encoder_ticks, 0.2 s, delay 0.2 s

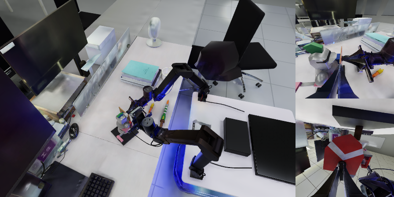R joints 33 130 74 55 -25 171, 473 78 115, 53 84 -5, -84 52 -13, 10. L joints -15 84 43 27 16 6, 423 142 185, 82 -50 -27, -52 -85 0, 0. Camera 201 627 1023, 16 -60 -79, -97 -26 0
2420,3528,2895,2678,1759,3995,10,1877,3003,2537,2360,2225,2122,0

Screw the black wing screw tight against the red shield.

2420,3527,2896,2674,1758,4017,0,1877,3003,2537,2360,2225,2122,0
